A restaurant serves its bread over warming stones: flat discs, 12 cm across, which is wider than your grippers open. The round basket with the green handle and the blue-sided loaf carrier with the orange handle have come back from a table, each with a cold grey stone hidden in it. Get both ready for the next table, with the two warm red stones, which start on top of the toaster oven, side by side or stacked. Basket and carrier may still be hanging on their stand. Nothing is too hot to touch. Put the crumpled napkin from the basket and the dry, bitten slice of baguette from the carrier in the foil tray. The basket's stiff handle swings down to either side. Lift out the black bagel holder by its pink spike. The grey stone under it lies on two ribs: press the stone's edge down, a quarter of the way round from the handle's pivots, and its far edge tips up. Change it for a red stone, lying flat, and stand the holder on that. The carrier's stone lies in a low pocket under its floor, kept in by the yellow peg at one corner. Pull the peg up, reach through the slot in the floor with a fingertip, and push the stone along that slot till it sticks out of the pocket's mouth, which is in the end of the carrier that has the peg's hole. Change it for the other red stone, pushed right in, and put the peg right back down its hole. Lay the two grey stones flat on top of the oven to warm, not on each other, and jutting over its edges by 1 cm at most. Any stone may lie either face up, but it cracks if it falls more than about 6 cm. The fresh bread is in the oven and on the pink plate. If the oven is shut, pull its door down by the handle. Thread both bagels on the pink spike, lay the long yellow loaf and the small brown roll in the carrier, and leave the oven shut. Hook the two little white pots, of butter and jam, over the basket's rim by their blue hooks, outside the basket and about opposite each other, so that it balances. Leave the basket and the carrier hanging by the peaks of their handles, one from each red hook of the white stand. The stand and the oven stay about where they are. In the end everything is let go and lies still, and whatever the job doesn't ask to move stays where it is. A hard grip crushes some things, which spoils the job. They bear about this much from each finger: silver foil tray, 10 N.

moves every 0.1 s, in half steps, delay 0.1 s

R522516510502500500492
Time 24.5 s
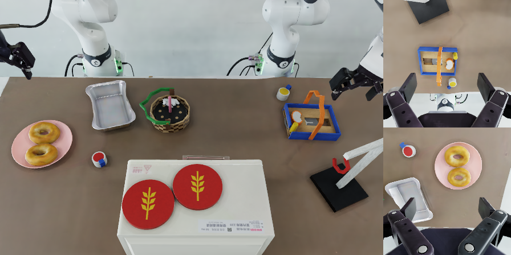C554 R389642387500600507400500496087e400585499 L607647380499599513400499499088e606588490

R544532521502498500492
R587562541504496500492
R623586558504496502500
R655590579504494502500
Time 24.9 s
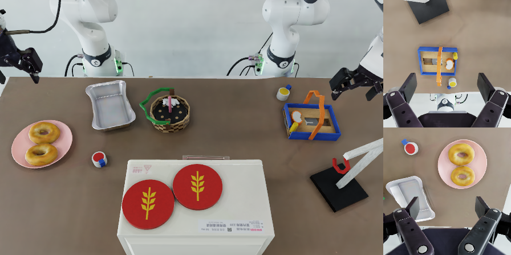C554 R395647388499599510400500494079e400585500 L607647380499599513400499499088e606588490

R668584595504494500500
R674562605504496500500
R672544607502496500500
R672526605502496498500
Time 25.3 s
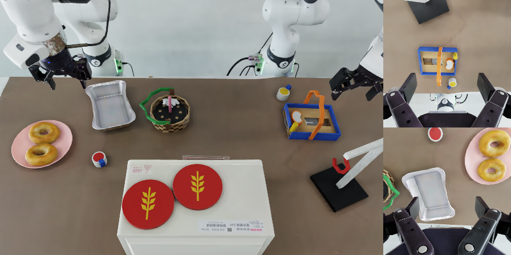C554 R424661400497599516401498490079e404585506 L607647380499599513400499499088e606588490

R672514601502496498500
R668526597502496498500
R664542593504496498500
R653576587506496498500
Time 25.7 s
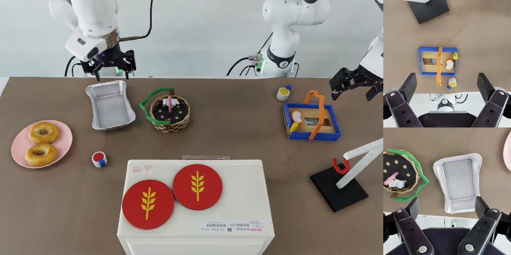C554 R448664413496598518401499487079e406585510 L607647380499599513400499499088e606588490

R641604578506496498500
R627634568508496498500
R619652558510496498500
R605650550510498498500
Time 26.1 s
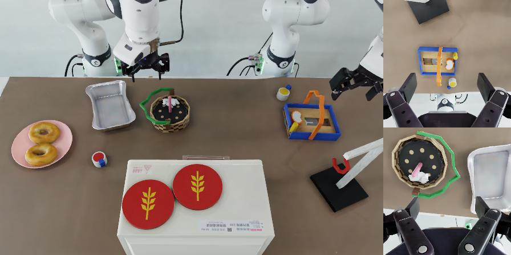C554 R472681425495598520402498482079e410585507 L607647380499599513400499499088e606588490

R597642544510498498500
R575608533508500498500
R558578525506500498500
R534542513
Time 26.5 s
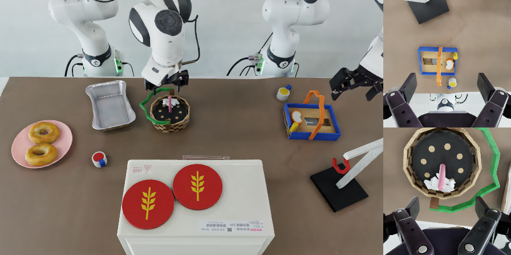C554 R483699431495597524402500481079e413587498 L607647380499599513400499499088e606588490

R518516504
R508502500
R506496500
R506496500
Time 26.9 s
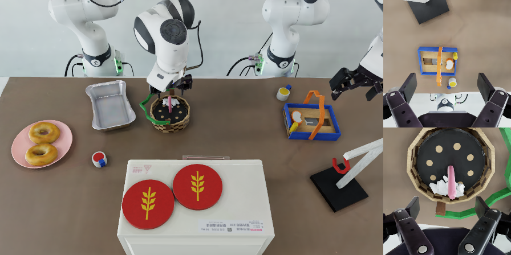C554 R485703432495596526402500481079e415587494 L607647380499599513400499499088e606588490

R506496500
R506496500
R504496500
R502496500
R500496498
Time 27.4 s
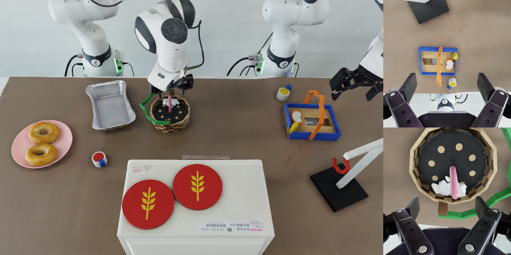C554 R486703432495597525402500481079e415587495 L607647380499599513400499499088e606588490

R498496498
R498496498
R496498498
R496498500
R496498500
R496498500
R496498500
R496500500
R496500500
R496500502
hold
R496520508
R494540514
R492562520
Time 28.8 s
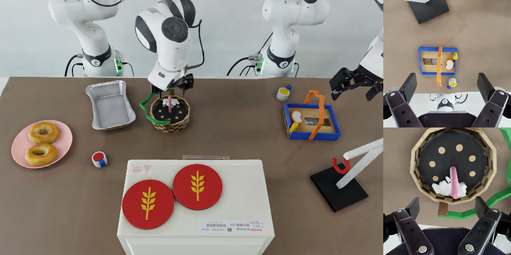C554 R486703432495597525402500481079e415587495 L607647380499599513400499499088e606588490

R494580524500502500500
R498582524
R502578522
R506558514
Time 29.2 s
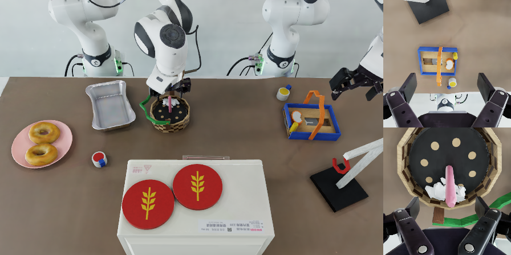C554 R484712436495597525402499482079e415588494 L607647380499599513400499499088e606588490

R508538506
R510524500
R510518498
R510518498
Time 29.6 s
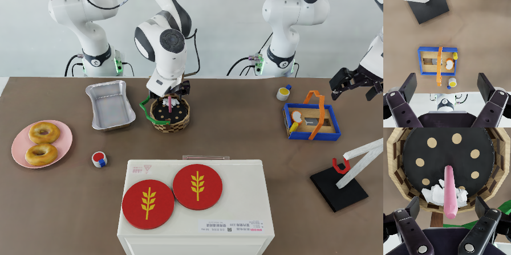C554 R484714437495597525402499482079e416588493 L607647380499599513400499499088e606588490

R510518498
R508518500502502500460
R506516502502502500460
R506508500502500500460
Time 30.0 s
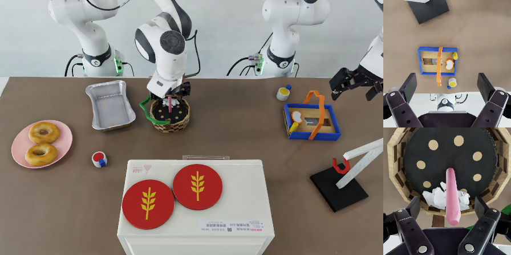C554 R484716436495597525402499482070e416588492 L607647380499599513400499499088e606588490

R504500500500500500460
R502500500500500500460
R502500502500500500460
R502478494500500500460
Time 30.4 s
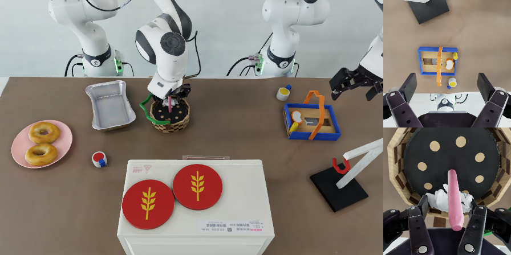C554 R485716436495597525402500482057e416588491 L607647380499599513400499499088e606588490

R504454488
R504422480
R502394476
R476378472500506500490
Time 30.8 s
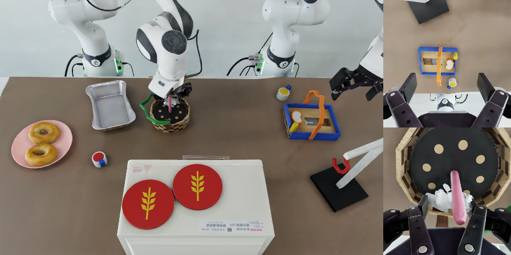C554 R487712435495597525402500482056e416588493 L607647380499599513400499499088e606588490

R450374473500512500490
R402390476500524500490
R368404486500534498490
R338432491500542496490
